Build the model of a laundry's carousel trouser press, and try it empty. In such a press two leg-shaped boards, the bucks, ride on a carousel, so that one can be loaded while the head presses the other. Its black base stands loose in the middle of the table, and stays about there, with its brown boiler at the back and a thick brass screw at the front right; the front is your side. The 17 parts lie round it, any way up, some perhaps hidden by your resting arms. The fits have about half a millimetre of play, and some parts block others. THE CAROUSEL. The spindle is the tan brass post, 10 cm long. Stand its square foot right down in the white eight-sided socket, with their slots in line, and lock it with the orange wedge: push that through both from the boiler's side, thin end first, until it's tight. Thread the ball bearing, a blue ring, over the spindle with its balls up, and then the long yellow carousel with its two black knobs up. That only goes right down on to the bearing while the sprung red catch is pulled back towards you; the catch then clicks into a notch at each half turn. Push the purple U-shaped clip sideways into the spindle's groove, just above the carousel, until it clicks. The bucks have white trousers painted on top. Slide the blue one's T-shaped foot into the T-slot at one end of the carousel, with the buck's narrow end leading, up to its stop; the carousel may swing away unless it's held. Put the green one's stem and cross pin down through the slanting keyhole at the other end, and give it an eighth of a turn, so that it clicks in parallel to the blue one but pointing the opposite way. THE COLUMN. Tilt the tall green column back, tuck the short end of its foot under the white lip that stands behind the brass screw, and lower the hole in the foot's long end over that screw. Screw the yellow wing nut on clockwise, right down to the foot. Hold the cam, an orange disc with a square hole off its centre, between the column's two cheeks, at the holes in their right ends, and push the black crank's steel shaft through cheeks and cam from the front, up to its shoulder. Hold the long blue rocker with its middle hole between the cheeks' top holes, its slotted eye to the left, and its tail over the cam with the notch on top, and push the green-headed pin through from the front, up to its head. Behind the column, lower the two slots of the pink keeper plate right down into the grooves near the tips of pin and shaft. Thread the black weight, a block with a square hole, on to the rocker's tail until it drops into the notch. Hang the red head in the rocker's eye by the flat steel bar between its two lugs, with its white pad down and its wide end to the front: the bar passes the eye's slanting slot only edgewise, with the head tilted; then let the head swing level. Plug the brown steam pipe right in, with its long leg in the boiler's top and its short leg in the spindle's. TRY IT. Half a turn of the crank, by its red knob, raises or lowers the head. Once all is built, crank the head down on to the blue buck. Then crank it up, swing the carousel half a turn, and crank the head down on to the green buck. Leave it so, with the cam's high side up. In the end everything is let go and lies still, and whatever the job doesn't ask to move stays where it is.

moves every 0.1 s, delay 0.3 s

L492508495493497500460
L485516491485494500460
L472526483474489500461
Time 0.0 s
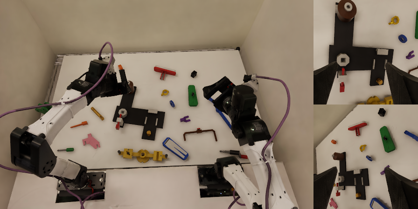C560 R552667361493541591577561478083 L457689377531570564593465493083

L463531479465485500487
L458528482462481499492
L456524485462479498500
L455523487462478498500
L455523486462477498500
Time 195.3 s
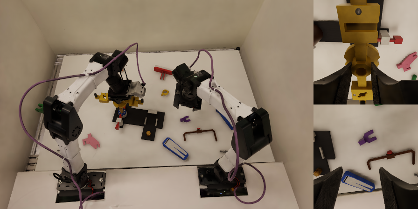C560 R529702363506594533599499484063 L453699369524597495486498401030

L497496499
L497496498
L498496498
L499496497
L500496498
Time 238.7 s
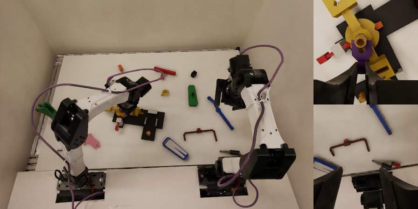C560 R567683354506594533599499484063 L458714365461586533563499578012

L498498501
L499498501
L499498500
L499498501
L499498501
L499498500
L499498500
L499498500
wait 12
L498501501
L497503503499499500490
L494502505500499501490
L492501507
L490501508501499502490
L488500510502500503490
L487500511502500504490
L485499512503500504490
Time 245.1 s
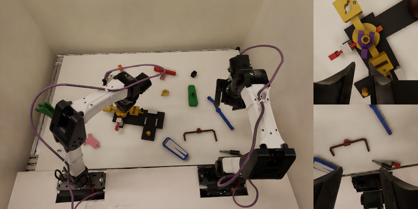C560 R567683354506594533599499484063 L457705364457583534563501577023

L508500500500499497500
L506502499
L504502500
L502502501
hold
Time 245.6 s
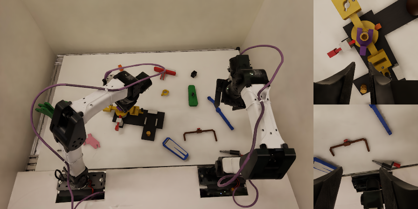C560 R567683354506594533599499484063 L459704363459585534563499578023

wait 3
R493504498497497499500 L499499500
R486509496495494498500 L499500500500501501500
R472517491491488497500 L490496497499503501500
R460524486488483496500 L482492495498504502500
R450530481485478495500 L468485489498504502500
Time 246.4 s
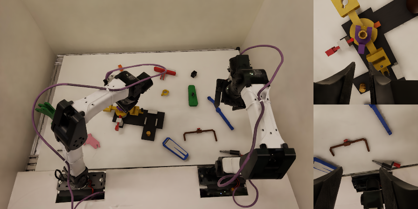C560 R566684354506594533599499486063 L459705364459585534562499578023

R445533478483475495500 L455478484498503502500
R444534476481474494500 L446473482
R445534475481473493500 L446472482500501500500
R446534474480473493500 L453479483499500501500
R446532472480472493500 L459485484499500501500
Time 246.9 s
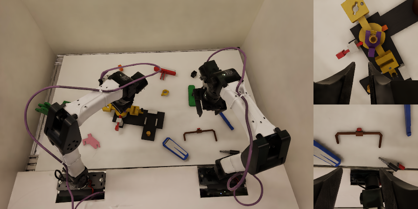C560 R544695349502598517598494521063 L450699360459585534564500577023

R446529474480472494500 L470492488
R444525478482472495500 L477497490498500501500
R444521484485474497500 L485500492
R447520486487476498500 L490502494
R459518487490481498500 L492503494
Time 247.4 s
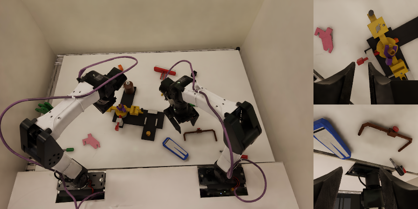C560 R522711339512599494582493557063 L437691357460585535562497578023

R470517488491485498500 L493503495
R485511489493491498500 L493503495
R492507491494494498500 L493503495
R497501494496497499500 L494502496
R497497496497497500500 L497500499
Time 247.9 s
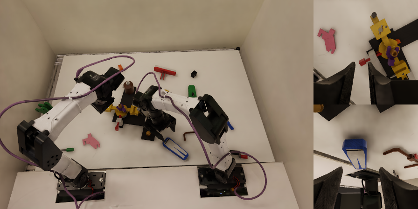C560 R506722335519597486565498576063 L436691356459585534562498578023

R497495497498498501500
R497495497
R497495496
R497495496
R498494497
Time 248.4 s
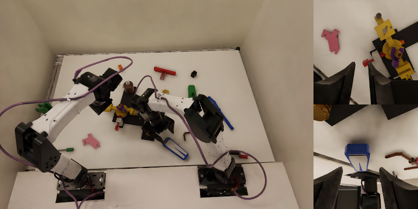C560 R506723334521597485564498577063 L434692355459585534563499578023

R499495497
R501496498
R503498497
R502498498
hold
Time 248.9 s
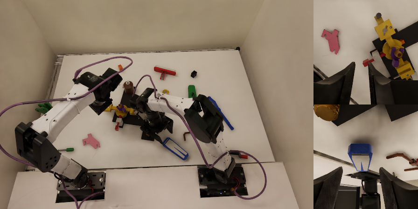C560 R505722334519597484563500577063 L434692355459585534563499578023

hold
hold
hold
hold
R497507502501500501500
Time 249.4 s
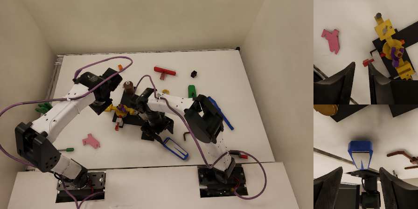C560 R505722333520596483563500578063 L434692355459585534563499578023

R495513502502500502500
R496521501503500502500
R498527500502501502500
R502530497
R503525497
R504521497
R505518496
R507518495500501498500
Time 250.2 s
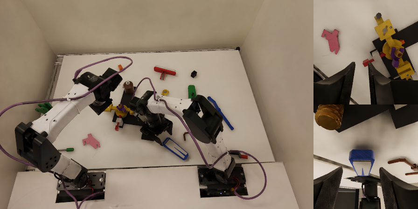C560 R504727333518597485562500578063 L434692355459585534563499578023

R508516495
R506514496
R508514494499501498500
R509514494498501497500
R508512494499501497500
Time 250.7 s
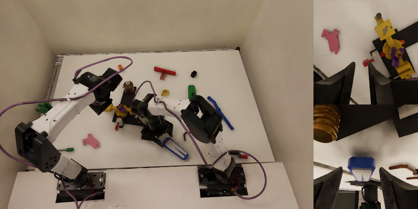C560 R505731333518597485562500578063 L434692355459585534563499578023

R507511495499501497500
R507510496
R506509496
R506509496
R506509496
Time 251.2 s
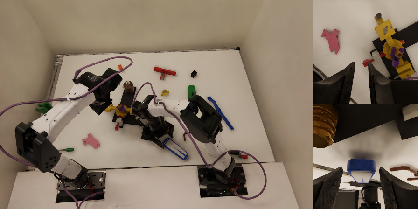C560 R506732332519597485562500578063 L434692355459585533563500578023

R506508497
R503505498
R501502500
hold
hold
hold
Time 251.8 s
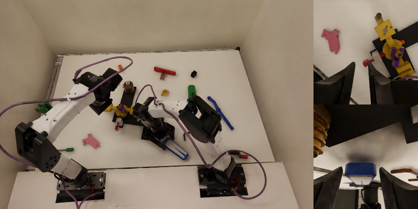C560 R507734331521596483562500578063 L434692355459585533563500578023

R501499500500501500469
R501499500500500500469
R500499500500500500478
R500499500500500500485
R500499501500500500485
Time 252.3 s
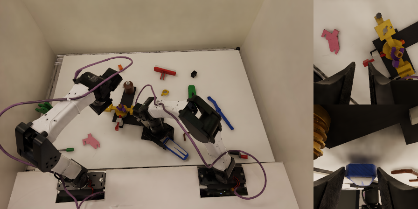C560 R507734331521596484563500578048 L434692355459585533563500578023

R500499501500500500485
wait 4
R504488498499498498490 L500500500501499500500
R509476496497496496490 L501500500501498499500
R506463501497484496490 L500504506502491497507
R500451508498473498490 L500508512503484496507
R486453513499463501490 L497516522502477495505
R480462513499457501490 L496520530501473495500
R478472511499454499490 L496519540503473494500
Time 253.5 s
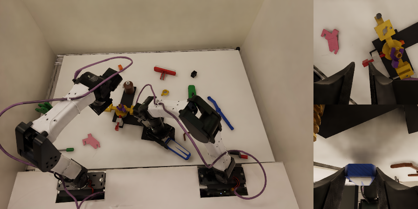C560 R508729331525595483557500582048 L434693356458585531559499581029

R479481511498453497490 L497517546504474494500
R478486512498453496490 L497516540505479495500
R477485514498453497490 L496516533504483496500
R474484515499453498490 L496511520503489497500
R472483515499453498490 L497506514503492497500
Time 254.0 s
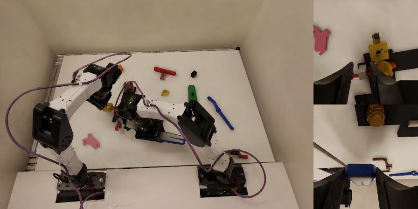C560 R497720334526596496511501599048 L430704368452586514531501595029

R471484515500453498490 L500499510504496497500
R470485515500452498490 L503496509504497497500
R470485514500452498490 L504495508504498498500
R468484514501452498490 L504495507504499498500
R466484514501452499490 L504495507503499498500
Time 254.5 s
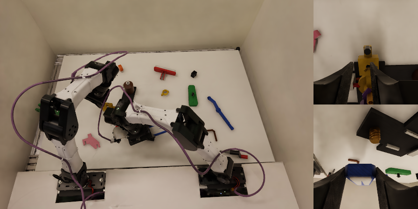C560 R485716337524597509459502591048 L427709372451587509522502598029

R465485513501451499490 L504495507503499498500
R464485513502453500490 L504495506503499498500
R462485513502454501490 L503497504
R461484512503459503490 L501499501
R461483512504463505490
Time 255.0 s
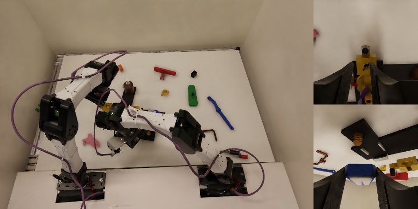C560 R476712339518597518419504558048 L428708373452587510521500598029

R466486510504470506490
R470488509505476506490
R479492508504483505490
R489496506504488503490
R494496505503492502490
